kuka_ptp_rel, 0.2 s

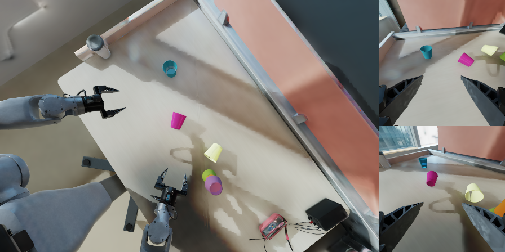R joints 77 25 -114 -128 51 23 -7, 370 -116 147, 65 51 -57, 62 -79 0, 82. L joints 162 -29 -131 -133 -64 19 7, 352 302 184, 78 -20 -60, -26 -97 0, 83. Camera 506 -28 997, 5 6 -100, 82 -57 0

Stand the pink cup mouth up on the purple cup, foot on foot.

R: PTP_REL {A1 10.31, A2 9.04, A3 -5.65, A4 1.65, A5 0.15, A6 14.68, A7 -3.64}
R: GRIP(82.5)
